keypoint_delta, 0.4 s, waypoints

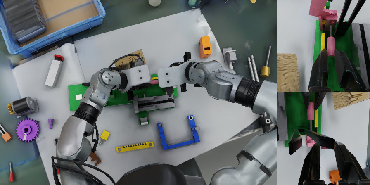R 102 736 196, -37 89 27, -14 -34 93, 20. L 32 781 171, 75 65 10, 14 0 -99, 11. Camera 824, 0 98 18, 100 0 0

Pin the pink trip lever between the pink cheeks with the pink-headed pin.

R501507500497493519503506482 L501498500498500512502500489
